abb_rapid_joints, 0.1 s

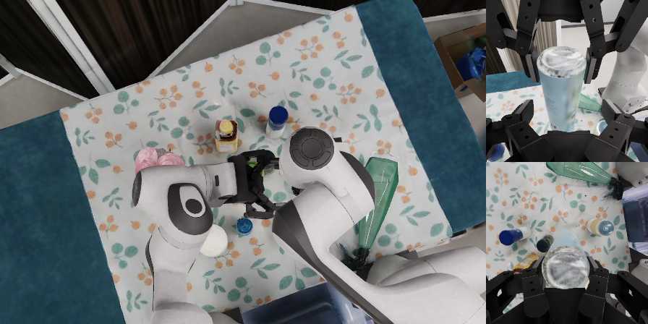R joints 4 -39 25 -137 14 101 78, 303 -38 385, 2 -4 -100, -98 21 -2, 52. L joints -19 -32 8 -156 -63 108 74, 301 -10 346, -17 -87 -47, -98 19 0, 85. Camera 156 137 1591, 17 -6 -98, -30 -95 1
T_ROB_R: MoveAbsJ [4.1,-38.6,25.3,-136.8,13.5,100.8,78.5], vmax, fine, tool0;
T_ROB_R: g_MoveTo 51.7;
T_ROB_L: MoveAbsJ [-18.8,-31.6,8.3,-155.6,-63.0,108.0,74.3], vmax, fine, tool0;
T_ROB_L: g_MoveTo 84.9;

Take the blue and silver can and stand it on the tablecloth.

T_ROB_R: MoveAbsJ [5.0,-38.5,24.6,-135.7,15.3,99.4,78.1], vmax, fine, tool0;
T_ROB_R: g_MoveTo 11.7;
T_ROB_L: MoveAbsJ [-20.0,-31.3,6.7,-156.7,-65.1,110.3,75.3], vmax, fine, tool0;
